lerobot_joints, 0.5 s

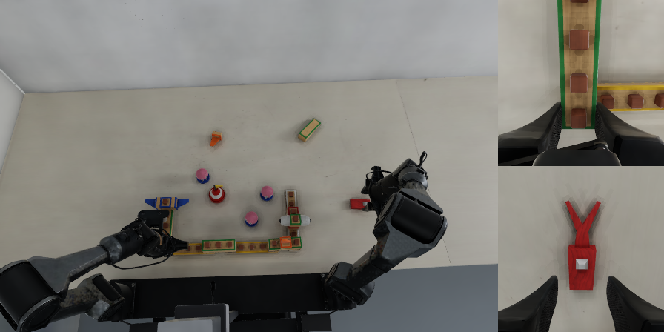R joints -35 104 -52 13 48 53, 243 -432 51, 2 16 -99, -99 12 0, 49. L joints -45 80 -22 3 34 -44, 128 186 48, 5 -1 -100, -5 -100 1, 31. Camera -40 -48 1013, 40 -3 -92, -5 -100 1
{"right_j1.pos": -34.8, "right_j2.pos": 104.0, "right_j3.pos": -52.1, "right_j4.pos": 12.8, "right_j5.pos": 47.9, "right_j6.pos": 52.5, "right_grip.pos": 50, "left_j1.pos": -44.9, "left_j2.pos": 80.4, "left_j3.pos": -22.4, "left_j4.pos": 3.3, "left_j5.pos": 34.2, "left_j6.pos": -43.5, "left_grip.pos": 31}

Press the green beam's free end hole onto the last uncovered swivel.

{"right_j1.pos": -33.7, "right_j2.pos": 108.8, "right_j3.pos": -49.5, "right_j4.pos": 14.7, "right_j5.pos": 40.7, "right_j6.pos": 50.7, "right_grip.pos": 51, "left_j1.pos": -44.8, "left_j2.pos": 80.9, "left_j3.pos": -22.6, "left_j4.pos": 3.2, "left_j5.pos": 34.6, "left_j6.pos": -43.3, "left_grip.pos": 46}
